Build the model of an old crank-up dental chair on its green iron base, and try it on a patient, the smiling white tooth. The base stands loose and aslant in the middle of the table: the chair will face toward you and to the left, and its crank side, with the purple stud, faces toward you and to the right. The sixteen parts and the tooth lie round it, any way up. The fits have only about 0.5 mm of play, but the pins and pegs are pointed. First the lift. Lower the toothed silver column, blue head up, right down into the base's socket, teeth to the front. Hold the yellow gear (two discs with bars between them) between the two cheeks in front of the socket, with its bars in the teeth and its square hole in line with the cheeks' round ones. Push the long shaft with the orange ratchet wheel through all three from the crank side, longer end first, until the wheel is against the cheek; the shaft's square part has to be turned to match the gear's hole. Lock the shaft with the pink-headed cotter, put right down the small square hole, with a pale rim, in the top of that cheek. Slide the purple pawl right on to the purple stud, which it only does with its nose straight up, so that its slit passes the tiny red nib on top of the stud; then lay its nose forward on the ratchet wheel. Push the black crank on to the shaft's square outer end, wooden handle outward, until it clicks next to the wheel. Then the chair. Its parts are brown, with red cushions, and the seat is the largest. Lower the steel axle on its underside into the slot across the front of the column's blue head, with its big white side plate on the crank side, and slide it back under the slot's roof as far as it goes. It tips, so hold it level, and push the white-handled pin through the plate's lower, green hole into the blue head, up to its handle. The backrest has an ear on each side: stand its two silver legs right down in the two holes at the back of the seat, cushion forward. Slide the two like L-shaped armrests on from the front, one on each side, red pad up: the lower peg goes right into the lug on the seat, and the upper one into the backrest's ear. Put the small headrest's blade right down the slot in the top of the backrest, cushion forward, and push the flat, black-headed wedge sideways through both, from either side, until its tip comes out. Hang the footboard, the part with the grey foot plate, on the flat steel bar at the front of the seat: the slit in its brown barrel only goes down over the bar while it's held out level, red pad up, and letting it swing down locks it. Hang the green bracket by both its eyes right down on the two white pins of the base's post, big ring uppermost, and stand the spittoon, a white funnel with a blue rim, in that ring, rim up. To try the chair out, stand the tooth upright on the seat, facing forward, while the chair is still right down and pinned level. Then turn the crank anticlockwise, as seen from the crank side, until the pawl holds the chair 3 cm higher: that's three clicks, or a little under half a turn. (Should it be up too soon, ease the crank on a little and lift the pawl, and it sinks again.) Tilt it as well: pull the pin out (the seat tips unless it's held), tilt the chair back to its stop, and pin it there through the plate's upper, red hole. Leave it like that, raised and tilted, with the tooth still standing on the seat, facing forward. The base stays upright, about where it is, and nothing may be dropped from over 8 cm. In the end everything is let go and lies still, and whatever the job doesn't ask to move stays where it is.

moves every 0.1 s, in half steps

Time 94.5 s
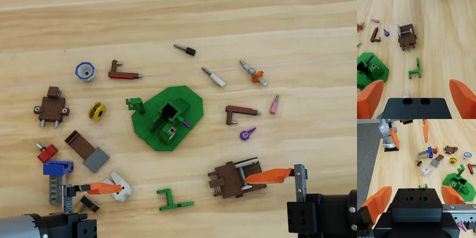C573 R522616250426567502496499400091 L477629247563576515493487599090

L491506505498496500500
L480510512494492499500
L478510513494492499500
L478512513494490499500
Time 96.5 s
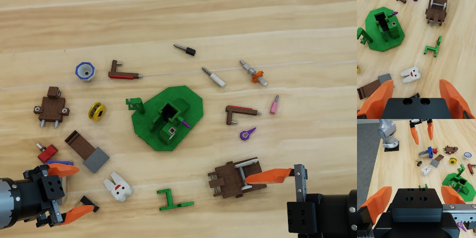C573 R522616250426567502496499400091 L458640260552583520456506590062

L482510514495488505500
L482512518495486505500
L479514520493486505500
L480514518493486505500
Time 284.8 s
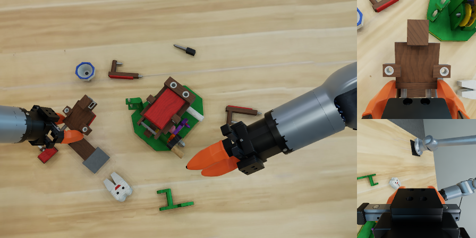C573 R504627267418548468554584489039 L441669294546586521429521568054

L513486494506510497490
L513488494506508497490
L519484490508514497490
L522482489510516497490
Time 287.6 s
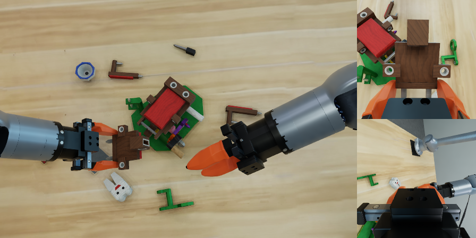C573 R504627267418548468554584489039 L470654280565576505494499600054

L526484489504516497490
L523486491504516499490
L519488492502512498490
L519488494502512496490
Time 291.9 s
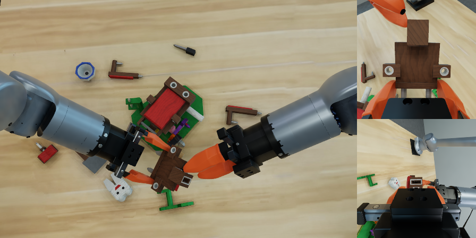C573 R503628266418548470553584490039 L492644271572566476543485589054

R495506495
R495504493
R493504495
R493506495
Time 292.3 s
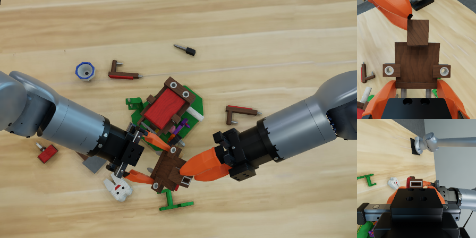C573 R501629265418548470553584491039 L492644271572566476543485589054

R492506497
R492508497
R494508497
R494508497
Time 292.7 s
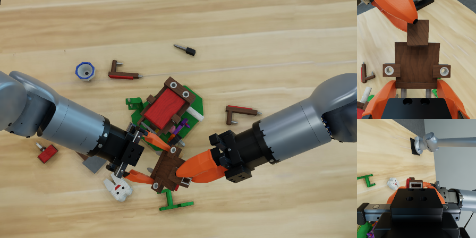C573 R500630264418548470553584491039 L492644271572566476543485589054

R492508497
R493508495
R493508495
R492508497
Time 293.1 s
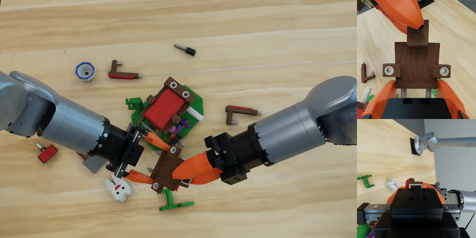C573 R499630264418548470553584491039 L492644271572566476543485589054

R496508498
R498506500498502498472
R500504500498502498472
R500502498500500500485
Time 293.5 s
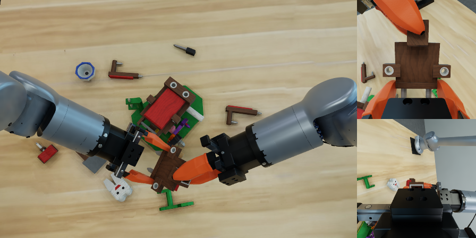C573 R498631264418549471553584490026 L492644271572566476543485589054

R500502500500500500487
R500502500500500500487
R500500500500500500487
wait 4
L500500500500500500514
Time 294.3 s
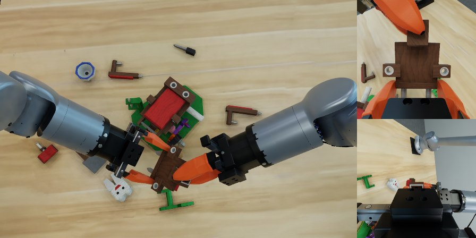C573 R498631264418549471553584490026 L492644271572566476543485589055

L500498500500500500513
L492490503500500500509
L481484504
L481482508
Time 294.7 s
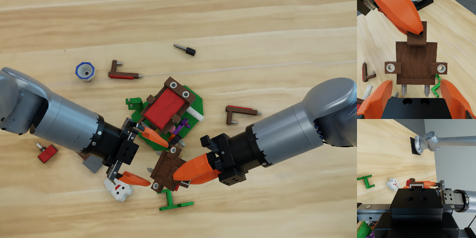C573 R498631264418549471553584490026 L490642271572566476543485589065

L481484508502498500500
L479484507504498502500
L477484507506498503500
R502500502498502500490 L475490509509496505500
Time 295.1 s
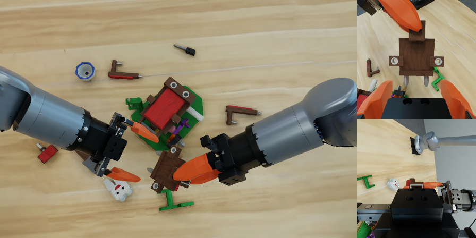C573 R498631264418549471553584490026 L485639273571568480542483589065

R503498504498506498490 L473496509511496507500
R505496507498508498490 L473498507511496507500
R505494507498506500490 L471500508511494509500
R503496504 L481500504505496505500
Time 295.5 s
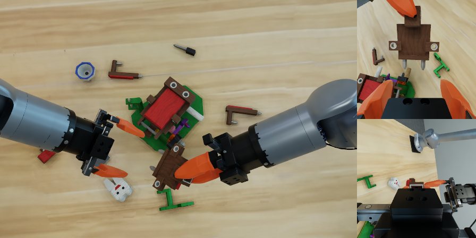C573 R499631264417549473554583487026 L480638275568573487540478589065

R503496506498506500490 L483500504503496504500
R503496508498510498490 L475502507505494507500
R505496509500510498490 L471502506507494507500
R503496506500508500490 L471502506505494507500
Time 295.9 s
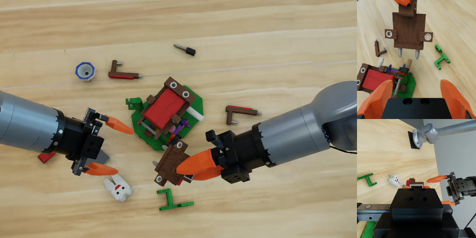C573 R499631266416550478554582483026 L475638276565576493538476589065

R501496506498508500490 L473502507505494507500
R501496506498508498490 L471504508507494507500
R501496504498508498490 L475502507505494505500
R503496506498510500490 L475502505505494505500
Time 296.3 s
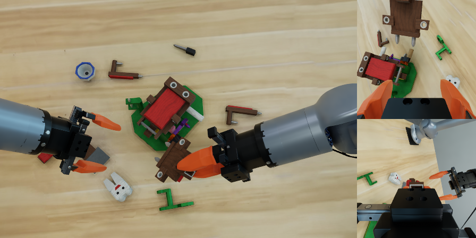C573 R500630268416551482554581478026 L469638278562579499535473590065

R503496510498512500490 L473504507507494507500
R502496512496514498490 L471504508507494507500
R502496512496514499490 L471504508507494507500
R503496510498514500490 L473502507507494507500
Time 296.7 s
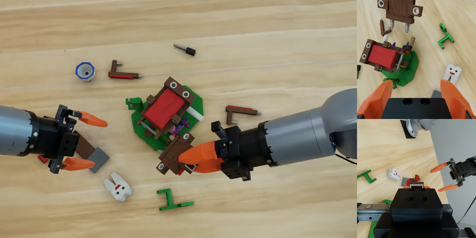C573 R500630271415552490552580470026 L463639280558581506532470590065

R504496519496520499490 L475502507505494507500
R503494525492526501490 L473502507505492507500
R504496519492520499490 L477502505503494504500
R502494518492518501490 L490502501
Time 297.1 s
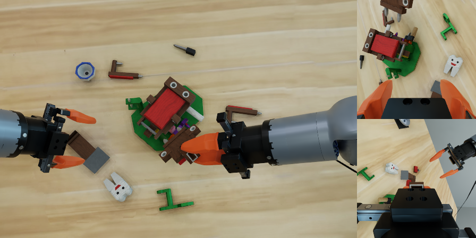C573 R501630275415552501547578458026 L459638281555583512530468590065

R501494526490524503490 L496504499
R503496523492520501490
R501496522490518501490
R500494528488522502490
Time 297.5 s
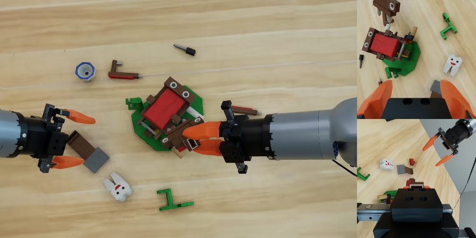C573 R502629281415552510538574444026 L459639281554583511530468590065

R501496526490520503490
R501498524488520502490
R501498526486520502490
R499498524486518502490
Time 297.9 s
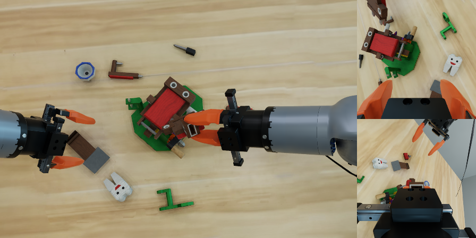C573 R502629286416552518528568432026 L459639281554583511530468590065

R498498528486518502490
R500498530485520504490
R500498530485520504490
R500500528484518502490
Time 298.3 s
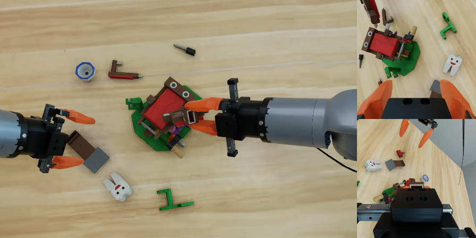C573 R502629292418552523516560422026 L459639281554583511530468590065

R500500530484520502490
R500500530486518502490
R500500528484518502490
R502500533482520502490
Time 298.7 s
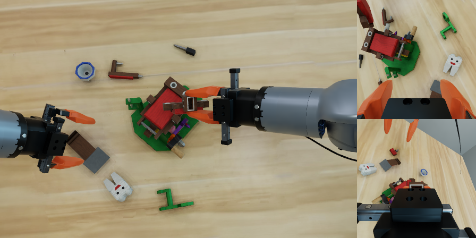C573 R502629297421555527504549413026 L459639281554583511530468590065

R501500526486518502490
R500502528486518502490
R498502528482520502490
R501502526484518502490
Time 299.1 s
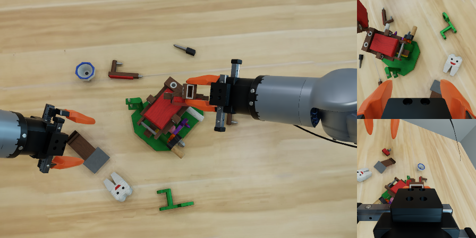C573 R502630303424557531491538408026 L459639281554583511530468590065

R499500526486518502490
R500502530482524500490
R499502522486518500490
R496502518488516500490
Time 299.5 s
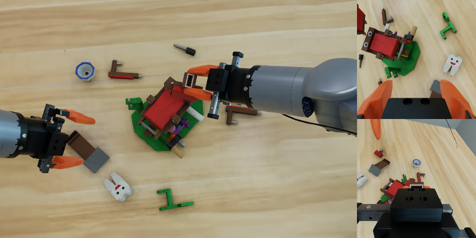C573 R502630308429561535477527407026 L459639281554583511530468590065

R497504522484520500490
R495502520488516502490
R498502518488516500490
R498504518488518500490
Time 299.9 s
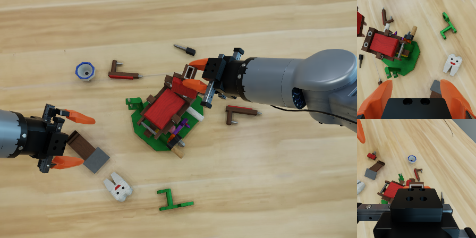C573 R502631312434565538465518408026 L459639281554583511530468590065

R496502518490518501490
R499504510492512501490
R497502510494512501490
R498504512492516501490
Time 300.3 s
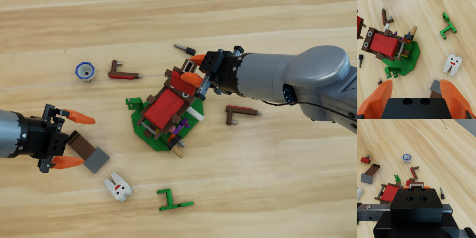C573 R502632314438567541454512412026 L459639281554583511530468590065

R497502510492514501490
R497502510492512499490
R497502508494510499490
R497502508496510501490
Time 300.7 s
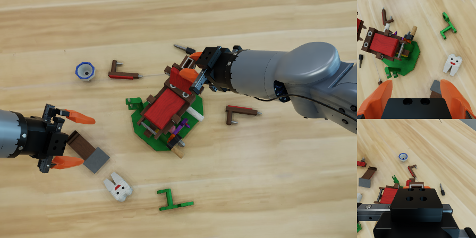C573 R502633316442569543447507416026 L459639281554583511530468590065

R497504508496512501490
R497504508496512501490
R497504506494512501490
R499504506496508499490
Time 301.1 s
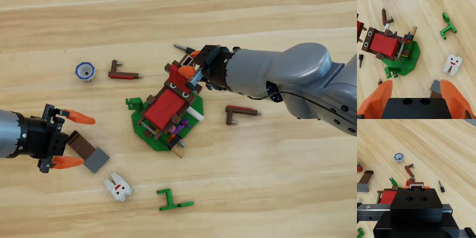C573 R502634317445570545440504420026 L459639281554583511530468590065

R497504506498504500490
R497506506498506502490
R497508506498506502490
R498510504496506499490
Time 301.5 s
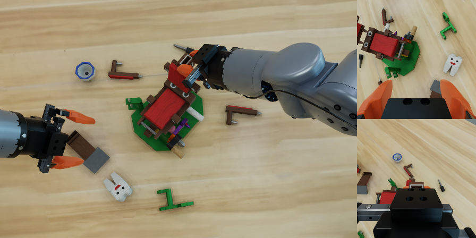C573 R501635318447571546437503423026 L459639281554583511530468590065

R498508504498506500490
hold
hold
hold
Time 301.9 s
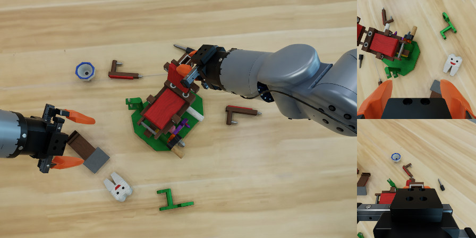C573 R501636319447571547435502424026 L459639281554583511530468590065

hold
R498500500500498498490
R498502498
R498506498
R500510500
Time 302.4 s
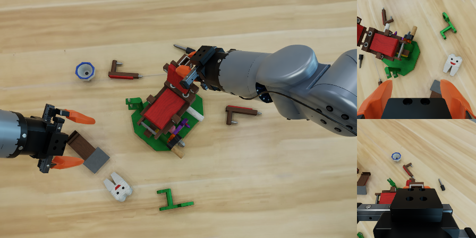C573 R501637318447571546436503423026 L459639281554583511530468590065

R500508500
R500508500
R500510500
R502510500
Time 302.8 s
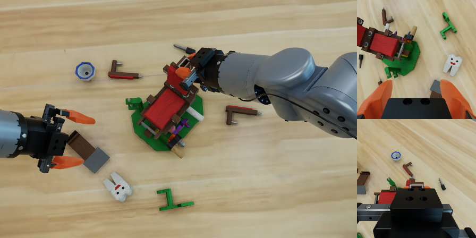C573 R501638318447571546436503423026 L459639281554583511530468590065

R502510500
R502510500
R500510500
R500510500
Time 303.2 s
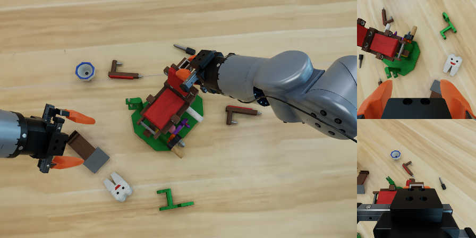C573 R501640318447571546436503423026 L459639281554583511530468590065

R500510500
R502510500
R502510500
R502510500
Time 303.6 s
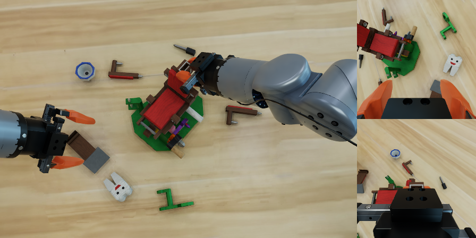C573 R501642318447571546436503423026 L459639281554583511530468590065

R502506500
R502504500
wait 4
R500502500
R500500502
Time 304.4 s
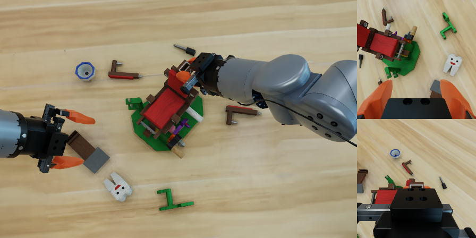C573 R501642319447571546436503423026 L459639281554583511530468590065

R500500502500500500514
R500500502500500500513
R500500500500500500509
hold
